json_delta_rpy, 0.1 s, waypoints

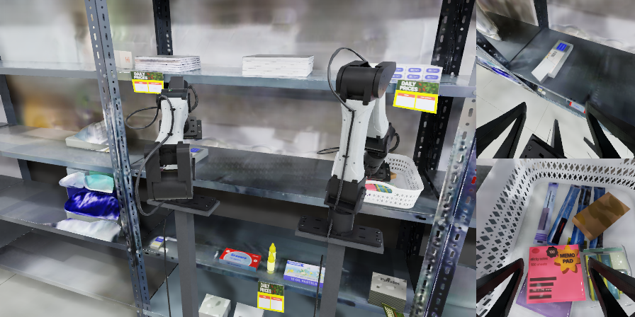R 337 -282 37, 65 12 -76, 17 -99 -1, 96. L 130 302 176, 66 37 -65, 48 -88 0, 86. Camera -729 -228 473, 88 33 -35, 36 -93 1

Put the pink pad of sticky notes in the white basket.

{"right": {"position": {"x": 13.2, "y": -10.9, "z": 29.5}, "rotation": {"roll": -3.9, "pitch": -5.0, "yaw": -3.8}}, "left": {"position": {"x": 0.2, "y": 0.7, "z": -0.2}, "rotation": {"roll": -0.1, "pitch": 0.2, "yaw": 0.0}, "grip": 0.89}}
